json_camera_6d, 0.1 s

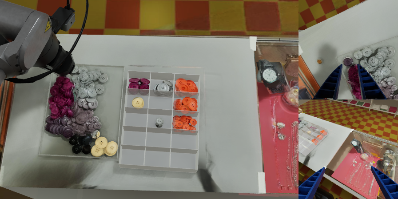R 420 105 672, -36 -44 82, 89 -42 17, 102. L -222 -78 933, 6 20 98, 93 34 -13, 34. Camera 888, 0 -36 -93
{"right": {"position": [0.420, 0.105, 0.672], "rotation": [-0.269, -0.792, -0.549, 0.892, -0.419, 0.168], "gripper": 0.102}, "left": {"position": [-0.222, -0.078, 0.933], "rotation": [0.360, -0.918, 0.168, 0.931, 0.341, -0.133], "gripper": 0.034}}

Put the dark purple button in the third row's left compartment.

{"right": {"position": [0.420, 0.105, 0.672], "rotation": [-0.269, -0.792, -0.549, 0.892, -0.419, 0.168], "gripper": 0.102}, "left": {"position": [-0.223, -0.076, 0.940], "rotation": [0.360, -0.918, 0.166, 0.931, 0.341, -0.132], "gripper": 0.034}}
